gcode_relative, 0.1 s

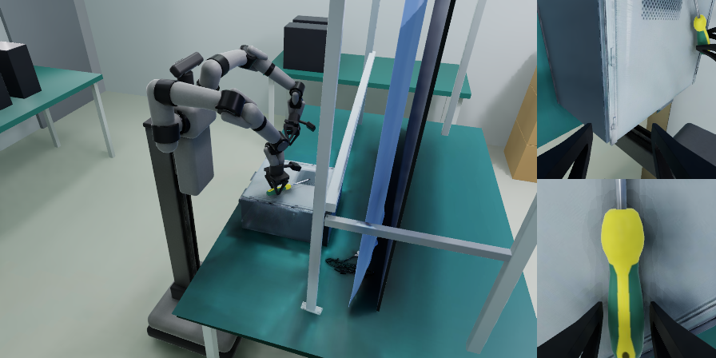R 326 54 183, -2 1 -100, 77 -63 -2, 36. L 276 371 237, 5 -72 -69, 5 -69 72, 45. Camera 774 -1207 1153, -29 77 -56, 93 36 0

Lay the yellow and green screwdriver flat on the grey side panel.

T1 G91 G1 X0.1 Y0.2 Z3.3 A0.0 B0.0 C0.0 S42.9
T2 G91 G1 X0.0 Y0.0 Z0.0 A0.0 B0.0 C0.0 S45.2
